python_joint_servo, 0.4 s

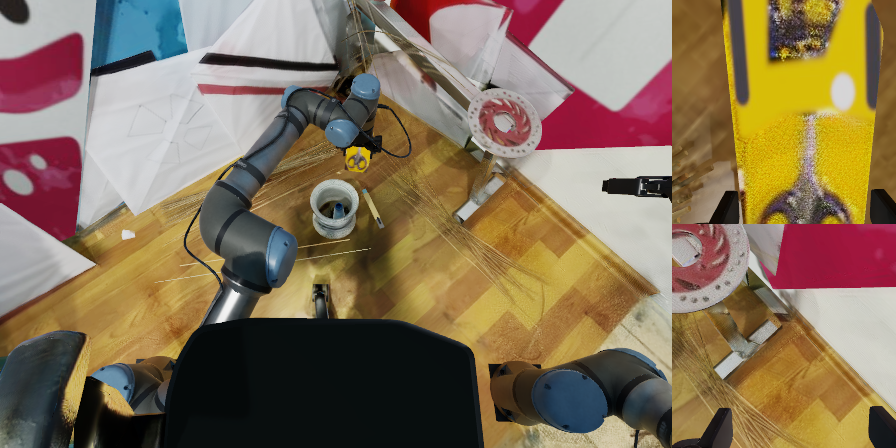R joints -74 -55 -110 -77 83 14, 382 -544 425, 49 -2 -87, -1 -100 1, 88. L joints -118 -162 -22 -88 90 -22, 721 -62 10, 0 0 -100, -11 -99 0, 85. Camera 73 3 986, 37 1 -93, 1 -100 0
right.servo_j([-1.292, -0.965, -1.928, -1.347, 1.441, 0.247])
right.gripper.move(0.088)
left.servo_j([-2.065, -2.823, -0.380, -1.538, 1.577, -0.390])
left.gripper.move(0.085)

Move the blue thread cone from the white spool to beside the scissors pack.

left.servo_j([-2.065, -2.820, -0.357, -1.564, 1.577, -0.390])
left.gripper.move(0.088)
